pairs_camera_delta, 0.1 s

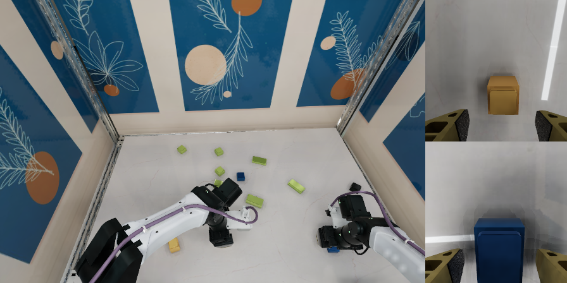R 408 342 754, 3 51 86, 100 1 -5, 56. L 38 299 727, 25 62 74, 10 74 -66, 54. Camera 814, -3 -68 -74

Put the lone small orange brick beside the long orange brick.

R: position x=+0 y=+0 z=+0 grip=-1 | L: position x=+7 y=+16 z=+22 rotation rx=+0.0 ry=-0.2 rz=-0.4 grip=+1
